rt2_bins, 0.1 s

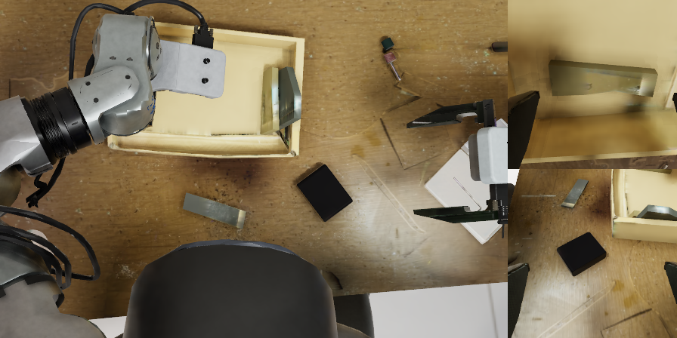R 189 -174 127, -7 87 -49, 100 7 -2, 82. L 283 122 38, -1 3 -100, -100 6 2, 81. Camera 126 11 844, 8 -2 -100, 2 -100 2

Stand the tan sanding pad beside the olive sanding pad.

0 128 128 128 128 128 128 0 129 129 124 128 128 128 0
